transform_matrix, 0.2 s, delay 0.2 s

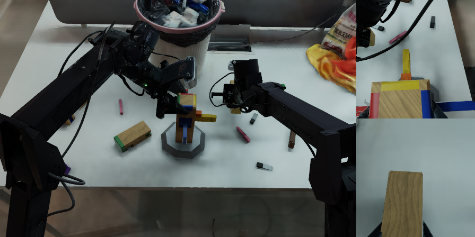R 569 -150 68, 67 1 -74, 2 -100 0, 32. L 429 11 185, 2 -71 -71, -100 -2 0, 48. Camera -2 12 716, 58 2 -81, 6 -100 2
right matrix: 0.743 0.018 0.669 0.569 0.013 -1.000 0.013 -0.150 0.669 -0.001 -0.744 0.068; gripper: 0.032
left matrix: 0.013 -1.000 0.016 0.429 -0.708 -0.020 -0.706 0.011 0.706 -0.002 -0.708 0.185; gripper: 0.048

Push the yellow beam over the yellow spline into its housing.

right matrix: 0.667 0.348 0.659 0.544 0.247 -0.937 0.246 -0.149 0.703 -0.002 -0.711 0.103; gripper: 0.018
left matrix: 0.015 -1.000 0.016 0.429 -0.708 -0.022 -0.706 0.011 0.706 -0.001 -0.708 0.185; gripper: 0.034
